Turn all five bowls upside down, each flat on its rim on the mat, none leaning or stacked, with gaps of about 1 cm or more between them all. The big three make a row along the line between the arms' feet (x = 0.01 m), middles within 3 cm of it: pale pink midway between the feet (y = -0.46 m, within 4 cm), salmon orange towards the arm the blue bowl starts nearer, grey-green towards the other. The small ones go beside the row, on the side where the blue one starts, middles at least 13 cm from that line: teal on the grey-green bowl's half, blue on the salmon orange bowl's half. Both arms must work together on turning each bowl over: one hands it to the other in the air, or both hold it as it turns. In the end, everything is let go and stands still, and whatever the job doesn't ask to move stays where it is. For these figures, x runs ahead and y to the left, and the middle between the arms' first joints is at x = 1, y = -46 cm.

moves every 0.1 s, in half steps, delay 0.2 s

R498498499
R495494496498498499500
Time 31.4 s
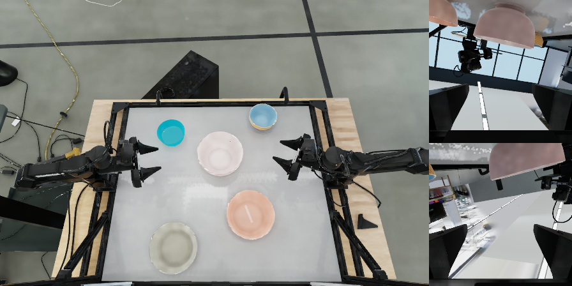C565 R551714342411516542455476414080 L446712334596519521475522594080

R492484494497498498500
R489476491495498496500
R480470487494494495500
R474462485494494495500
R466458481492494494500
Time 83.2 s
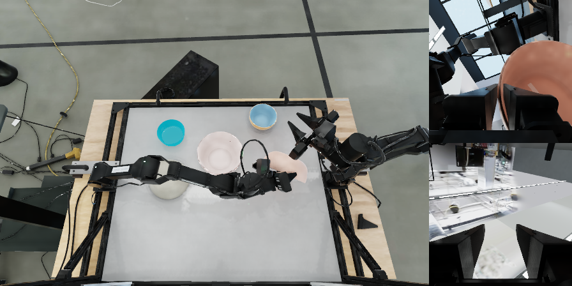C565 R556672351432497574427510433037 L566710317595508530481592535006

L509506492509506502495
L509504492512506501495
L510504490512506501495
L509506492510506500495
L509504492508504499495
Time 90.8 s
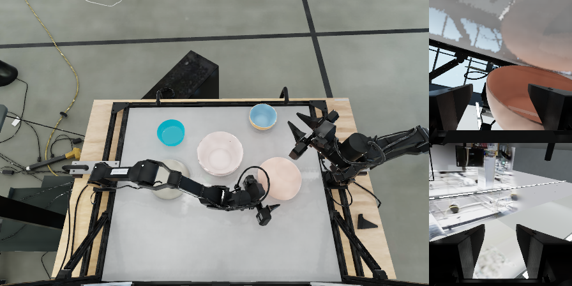C565 R556672351432497574427510433037 L552743305593533518474523594070

L492514497518510516500
L492512497516508515500
L488508496514508518500
L482506494510508523500
L487500497506506518500
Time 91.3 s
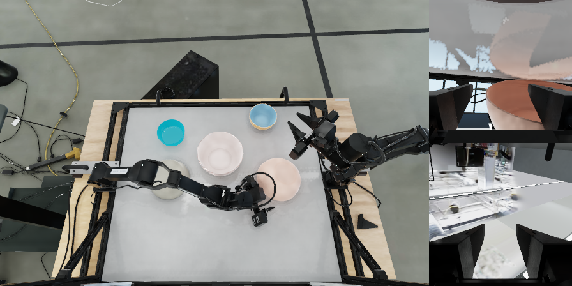C565 R556672351432497574427510433037 L549750305587546517479505598070

L484494495500504520500
L479490494496502525500
L482488494495502519500
L487488495493500522500
L488488496492500529500
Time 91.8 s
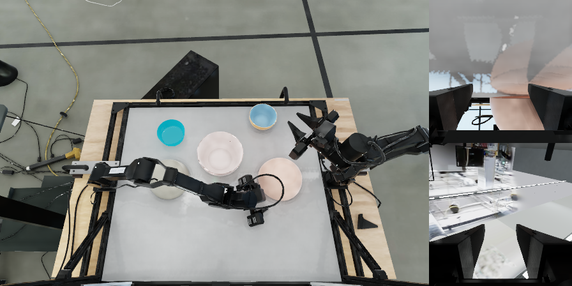C565 R556672351432497574427510433037 L543752304575564515481500598070

L489484494493500532500
L492488494494500531500
L492476494495502516500
L489468494
L488468493
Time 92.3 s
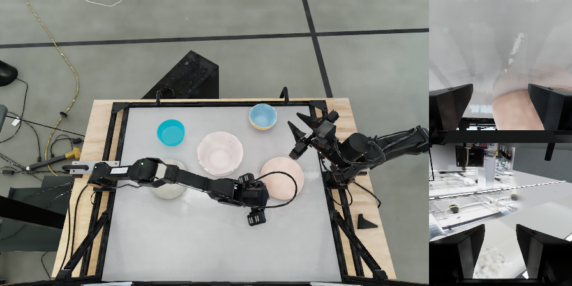C565 R556672351432497574427510433037 L540751304556582511481500598070

L489462494
L488464493
L488464496
L488466493500500500500
L491468495
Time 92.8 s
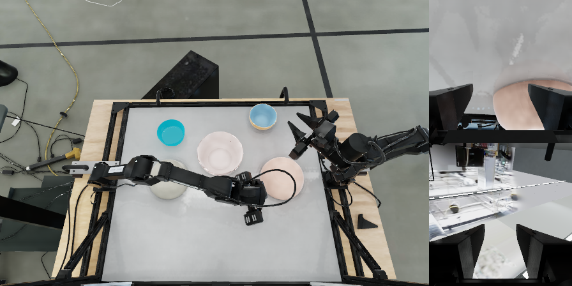C565 R556672351432497574427510433037 L536745303557581510481501598070

L498476496
L502486497
L504490495
L502492497
L505488497
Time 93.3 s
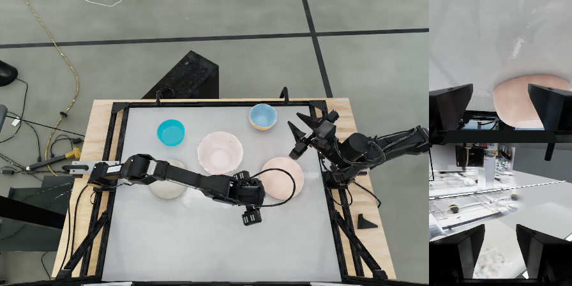C565 R556672351432497574427510433037 L535742302556582511481500598070

L504488498
L502492497
L501496498
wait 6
L496480505501496496500
L482436516501488488500
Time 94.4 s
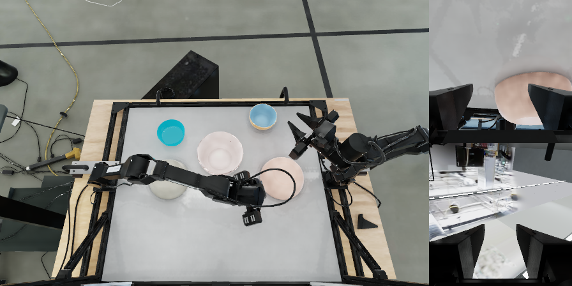C565 R556672351432497574427510433037 L535741302557581510481501598070

L464388533503478480500
L448364541503472474500
L445378538501474476500
L458420528501482483500
L479468511501492493500
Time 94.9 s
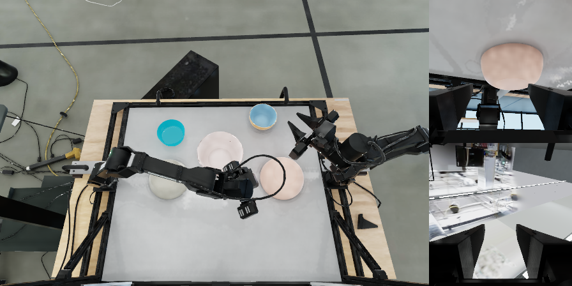C565 R556672351432497574427510433037 L527715309567571523465504593070

L493496502
hold
hold
hold
L480530538507486508500
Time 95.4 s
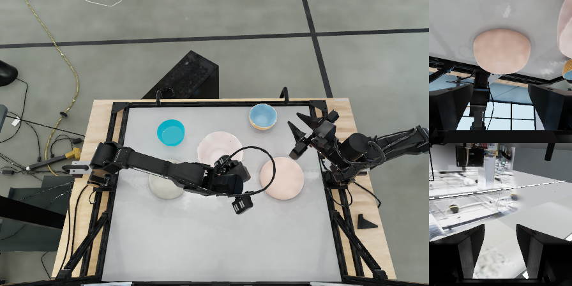C565 R556672351432497574427510433037 L524711310569568525462504592070

L438584602524462521500
L422596619529456525500
L451552569517476514500
L488510516503494502500
L501496498
hold
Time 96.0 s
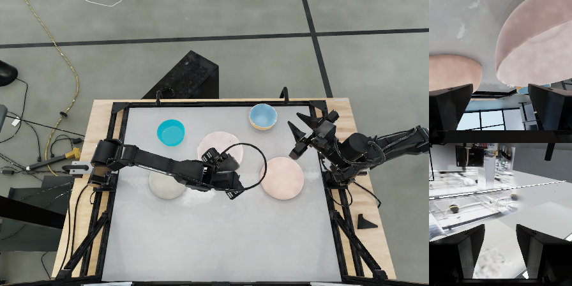C565 R556672351432497574427510433037 L513725328552570548443487581070

hold
hold
L503510502500500500468
L505518507500500500468
L503522505502500501479
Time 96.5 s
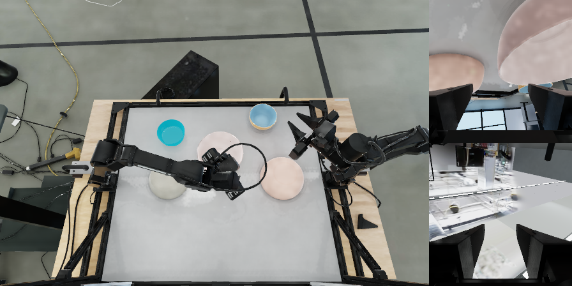C565 R556672351432497574427510433037 L513725328552570548443487581060

L502520507
L502516507
L502516504
L502514504
L502514504
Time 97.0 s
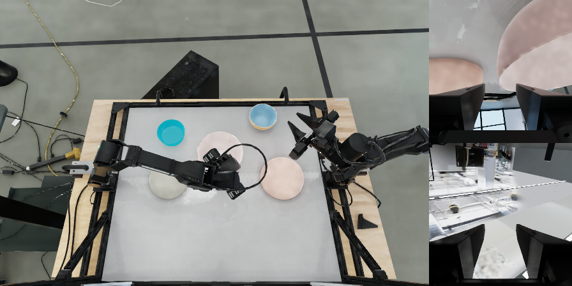C565 R556672351432497574427510433037 L514729330552570549443486581039

L502512504
L502510504
L502510504
L503510502
L502510501
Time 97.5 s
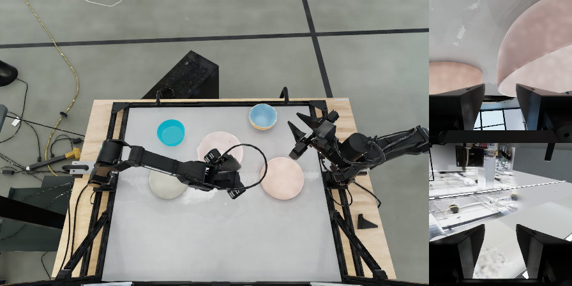C565 R556672351432497574427510433037 L515732331552570549443486581039

L500512503
L500512503
L502512504
L502510504
L502510501
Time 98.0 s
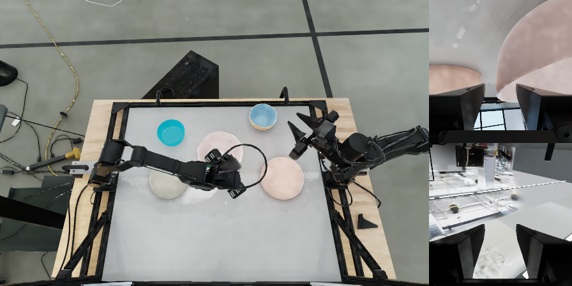C565 R556672351432497574427510433037 L515734331552570549443486581039

L502508501
L499506502
hold
hold
hold
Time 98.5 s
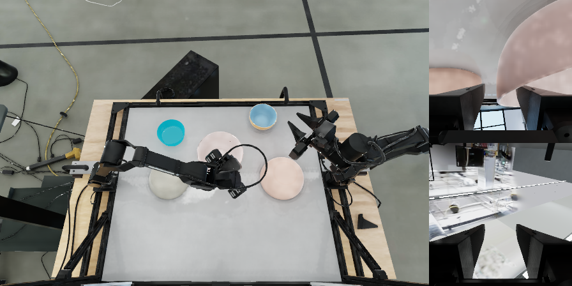C565 R556672351432497574427510433037 L515736332552570549443486581039

hold
L500500500500502500462
L498500499499502502462
L500498500500500500475
L501498498500500500495
L502500501500500500494
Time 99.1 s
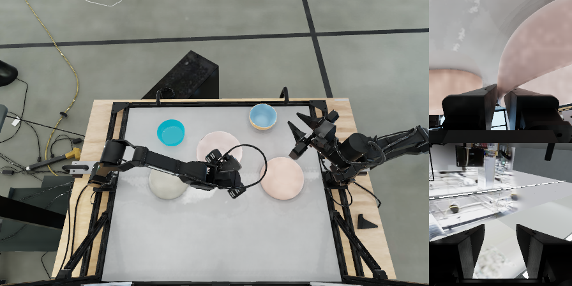C565 R556672351432497574427510433037 L515736332552571548444486582007

L502500501498500499494
hold
hold
hold
hold
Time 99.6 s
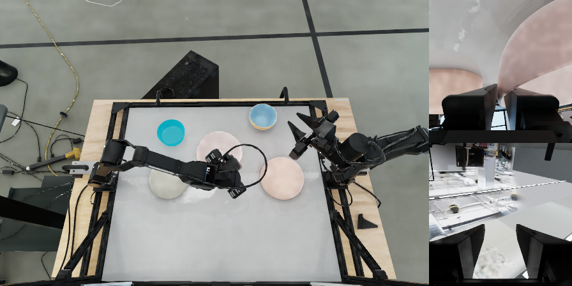C565 R556672351432497574427510433037 L516736332552571548444487581007

L499488502
L499476502
L500466500
L501466498
L501468498
L502466501
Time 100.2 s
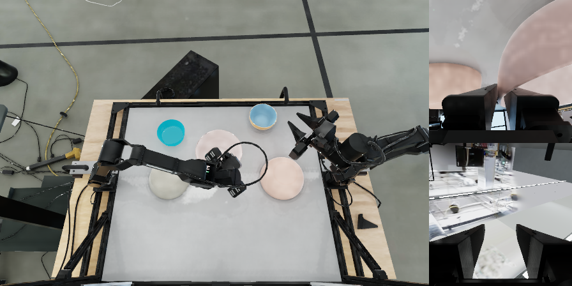C565 R556672351432497574427510433037 L515731332552571548443487581007

L502466501
L500472500
L500484500
L500494500
L503496500
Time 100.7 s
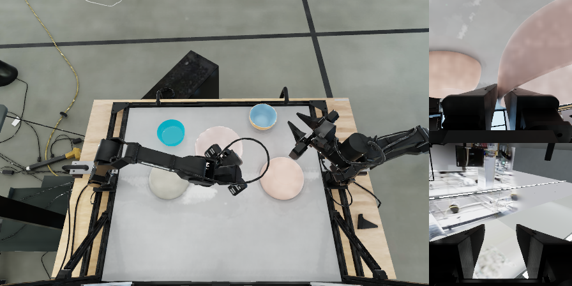C565 R556672351432497574427510433037 L515725332552571548443487581007

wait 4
R492500497487498510500 L502498504511510506494
R485502493476498522500 L503498510521522512494
R481502492468498528500 L501500511529528515494
R479502494468498528500 L501498511527528514494
R481502495469498527500 L504496511527528514494
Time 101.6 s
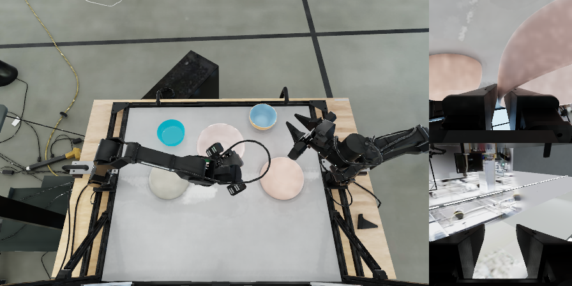C565 R553672350432499573427492432037 L516725333554569549455474585007

R482502494469498527500 L503496512529526515494
R482502494468498528500 L503498512528526517494
R481502492468498528500 L503498512528524517494
R482500494468498528500 L503496512529524515494
R481498492469498527500 L503496512529524515494
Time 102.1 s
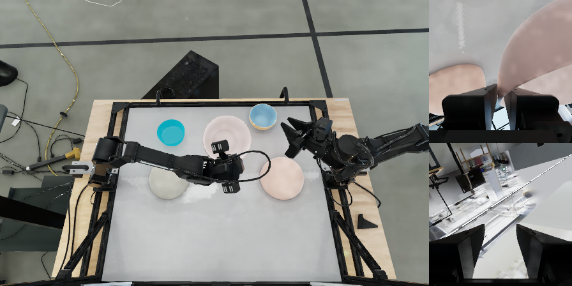C565 R549673349430503571435457438037 L517724335557564552481449584007

R481500492467500525500 L503496512529524515494
R482502494466500527500 L503498512529524518494
R482500494466500527500 L503498512531524519494
R482500494467500525500 L503496512529522518494
R479502494466502524500 L501498511529522518494
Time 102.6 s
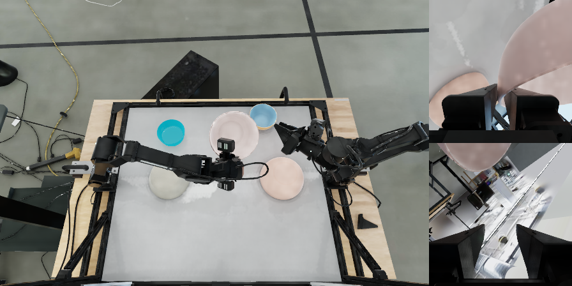C565 R543674347428507569447429453037 L518723338560559554506429570007

R481502492466502524500 L501498511530522516494
R481502492467502525500 L503498510532522517494
R481502492467502525500 L503498512531520519494
R487500497479502514500 L501498508519512512494
R490498497482502514500 L502500507517510511494
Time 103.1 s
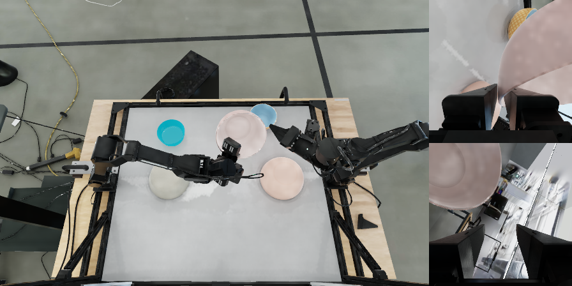C565 R538675345427512568464410477037 L518723341562553557530416546007

R488502496479502514500 L502498507520512510494
R488502496479502514500 L502498507519512512494
R488500496479502514500 L499500507519510512494
R488500496482502514500 L501498508517510511494
R488500496482502514500 L502500507519510512494
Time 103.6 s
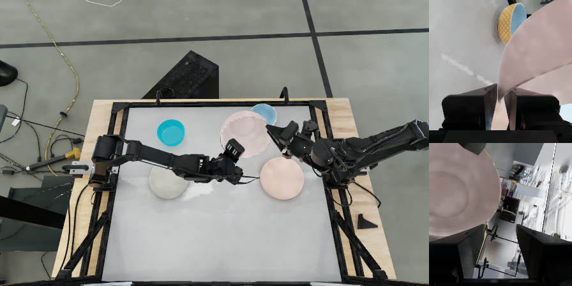C565 R536676345427515567474404493037 L519723342563551559541414530007

R491500498484502510500 L501500506514508508494
R493500499485502509500 L500500503512506507494
R492500497485502509500 L501500506512506507494
R491500495485502509500 L501498506514508508494
R491500498487502510500 L502498504514508508494
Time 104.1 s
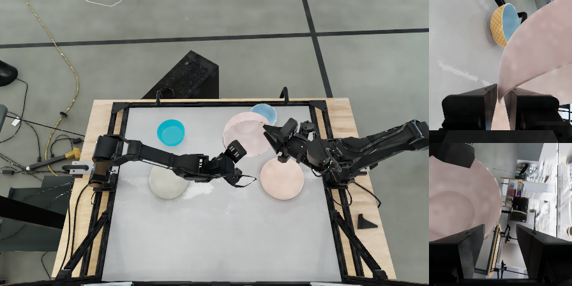C565 R533676344427518566484402508037 L519723344564548560549415516007

R491500498488502509500 L501500506511506509494
R492502497488502509500 L502498504509506507494
R492500497485504509500 L502496504511506506494
R492500497485504509500 L502498504511504506494
R491500498485502509500 L500500503508502503494
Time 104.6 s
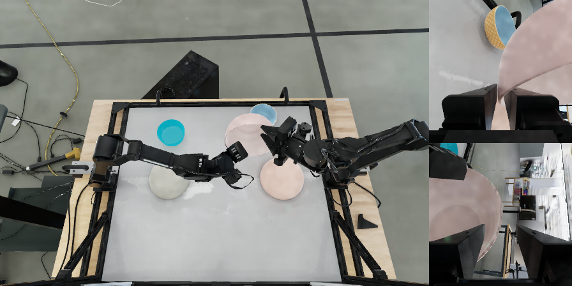C565 R531676343427520565491402520037 L519723345564546561556417504007

R491502498485502509500
R492500497485502509500
R496498499492502507500
hold
hold
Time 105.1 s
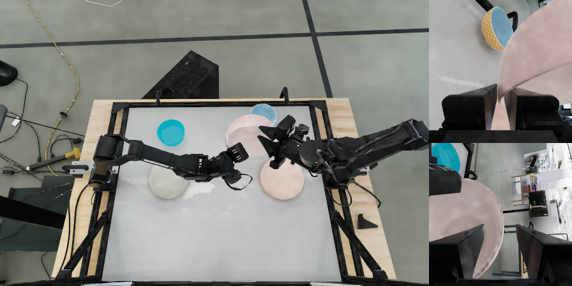C565 R530677343427522565499405531037 L519723345564545562557418500007

hold
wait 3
R497502508499502502500
R495504513500502503500
R495506516502502504500
R495506516501502506500
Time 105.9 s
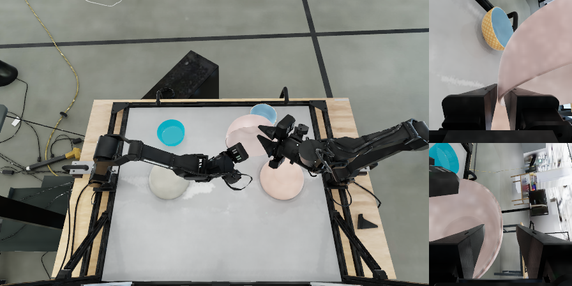C565 R529677344427521565501405531037 L519723345564545562557418500007

R493504515
R496504512500502503500
R497506510
R495504509500502503500
R497502510
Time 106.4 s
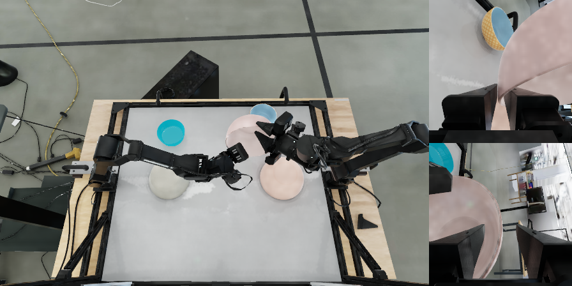C565 R528678348428518567504405530037 L519723345564545562557418500007

R497502510500502503500
R497504508
R497504508500502503500
R497504508
R497502508
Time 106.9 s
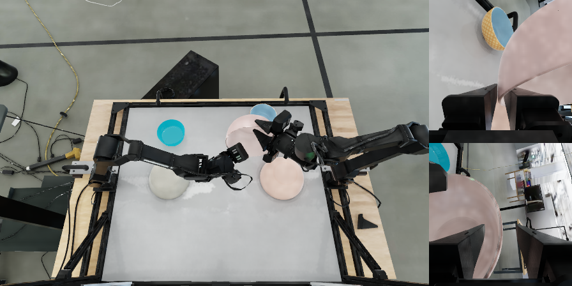C565 R527679350428517568507405530037 L519723345564545562557418500007

R497504508500500503500
R497502508
R498504509500502503500
R498502509
R498502506
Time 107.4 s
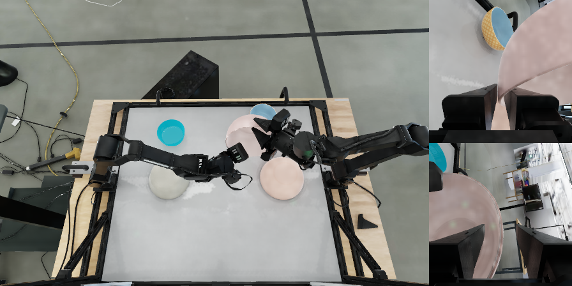C565 R526679352429515569509405530037 L519723345564545562557418500007

hold
hold
hold
hold
R500500500499500502462
R500500500500500500462
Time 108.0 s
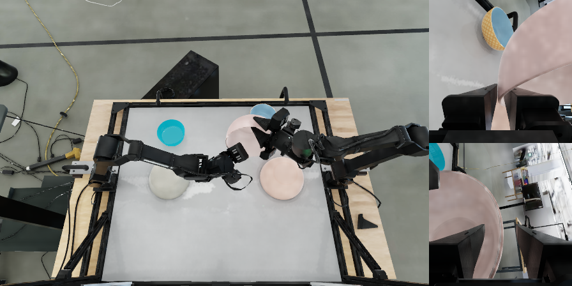C565 R526680353429515569509405530037 L519723345564545562557418500007

R500500500500500500475
R498500499500500500494
R500500500500500500494
R500498500500500500494
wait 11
L500498500500500500532
L499498502498500499532
L500502500499500502525
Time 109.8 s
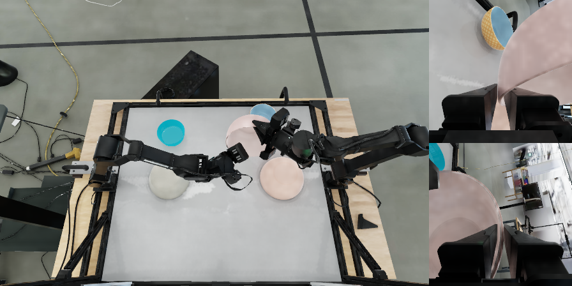C565 R526680353429515569509405530007 L519723345564545562557418500013

L500502500500500500506
hold
hold
hold
hold
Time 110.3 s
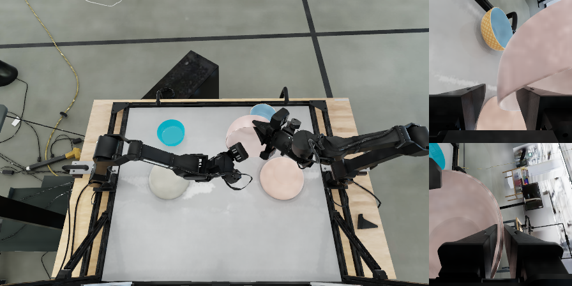C565 R526680353429515569509405530006 L519723345564545562557418500037

hold
L493496489
L486492482
L483490476
L483490476499500502500
L482490478
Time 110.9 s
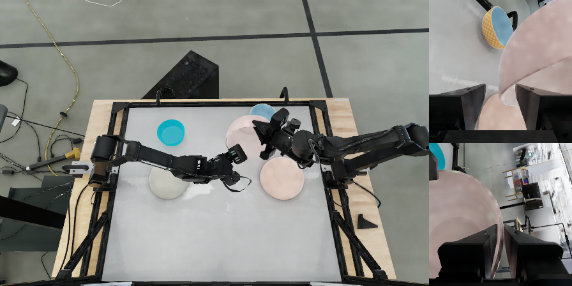C565 R526680353429515569509405530006 L517721342565545562557418500037

L483488479
L483490479
L486492482
R504506498511498493494 L482498491494498501500
R508510496521494486494 L474500497490498503500
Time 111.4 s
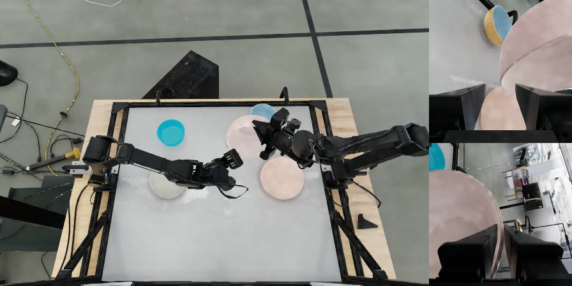C565 R526680353429515569509405530006 L513719337564546561558418501037

R508512496521494486494 L475502503490498503500
R509512495525496484494 L475504503490498503500
R511516493530494481494 L472506506489498501500
R508512496521496486494 L482504504492498501500
R501512493520496488494 L483504505492498501500
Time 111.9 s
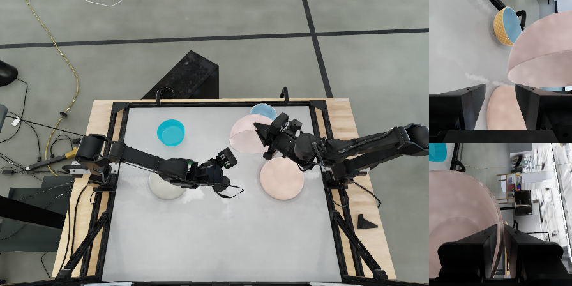C565 R528683351427510568495401510006 L507720337562552559559420509037

R495514486525496484494 L477504507490498503500
R496512489520498485494 L482504504493500502500
R493508487514500488494 L481506505492498501500
R488510483515500491494 L478508506489498501500
R484512478520498488494 L473508509486496502500
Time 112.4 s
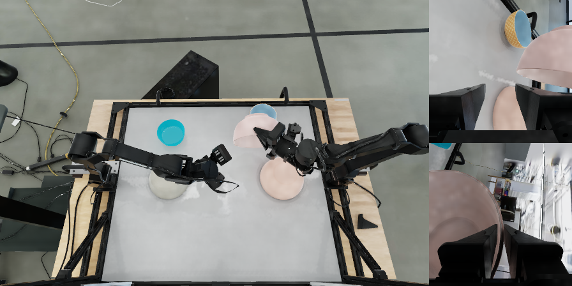C565 R527685349427508568485401495006 L502720338561557556560421514037

R488514483517500488494 L475506509489498501500
R485512483513500490494 L477506507489498501500
R484512482512500491494 L475508509489496501500
R482510478512500491494 L473508509486496502500
R482508478512502491494 L473506509484496500500
